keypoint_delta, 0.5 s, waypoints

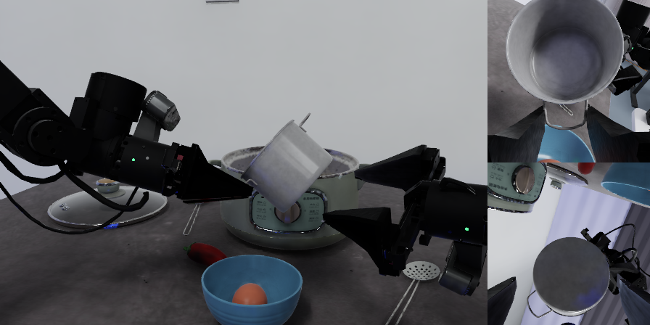R 119 151 457, -81 5 58, -55 30 -78, 90. L -4 154 475, 96 26 -5, 6 -38 -92, 35. Camera 306, 0 24 97, 100 0 0

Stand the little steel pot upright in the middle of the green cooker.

R487498471568513531568595575 L534409574459599589449567522
